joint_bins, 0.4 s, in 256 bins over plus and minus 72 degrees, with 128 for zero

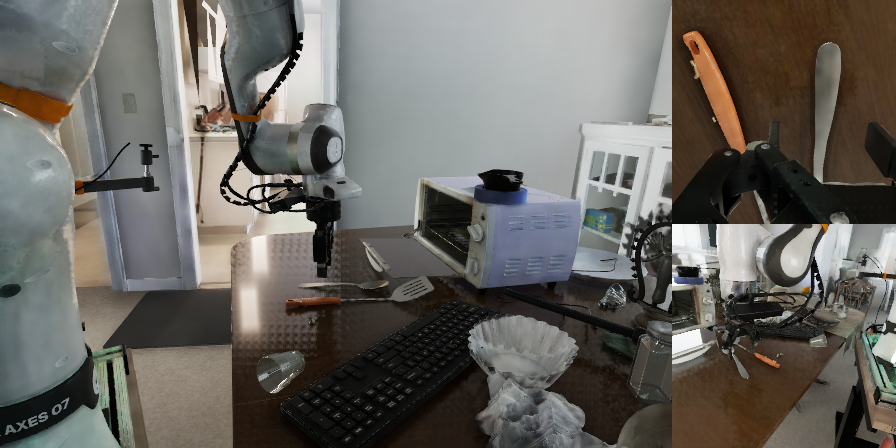R joints 16 25 15 -123 -14 147 77, 491 291 49, 1 -1 -100, 60 80 0, 65. Camera 93 -439 394, 49 83 -28, 86 -50 1

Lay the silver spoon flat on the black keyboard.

127 135 125 133 126 130 125 107
